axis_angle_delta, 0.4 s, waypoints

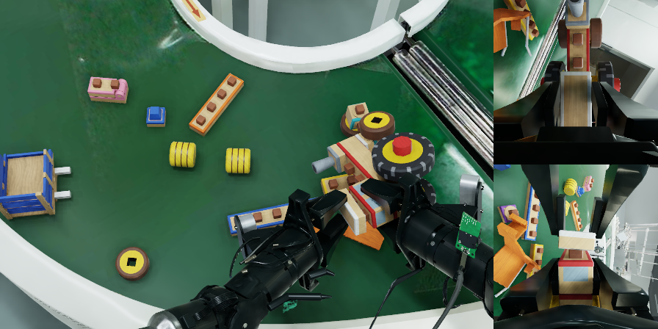R 390 -75 176, 55 70 -45, 36 29 89, 31. L 366 -40 176, 81 -52 -25, 41 22 89, 31. Camera 10 22 1019, 42 9 -90, 20 -98 0

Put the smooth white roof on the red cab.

right position: -1.9 2.3 0.2; rotation: 0.16 0.13 0.98 5.1; gripper: 0.0
left position: -0.3 -1.4 0.4; rotation: -0.32 -0.36 0.88 4.8; gripper: 0.0
